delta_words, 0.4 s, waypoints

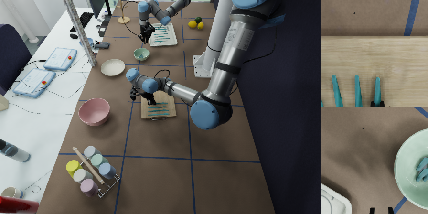R -131 907 1325, 0 100 0, -79 0 -61, 22. L -44 961 698, 37 93 3, -8 0 100, 9. Camera 994, 0 82 57, 100 0 0

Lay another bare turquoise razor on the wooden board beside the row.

R right 52 down 30 away 113 ccw 47 open 1 L right 1 down 1 away 2 tipaway 0 close 9
